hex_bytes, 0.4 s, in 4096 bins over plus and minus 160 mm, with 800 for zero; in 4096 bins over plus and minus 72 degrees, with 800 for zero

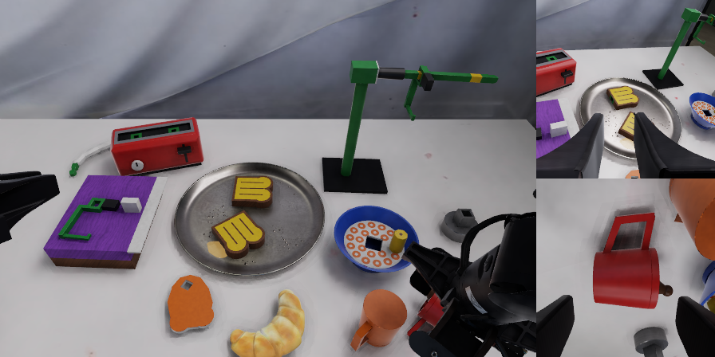R 226 416 215, 19 91 36, -72 -12 68, 71. L -240 252 263, 53 32 79, 85 -23 -47, 20. Camera 497, -1 68 73, 100 1 0

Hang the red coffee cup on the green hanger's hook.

8227FE8B880080080047B800800800800800800CB2
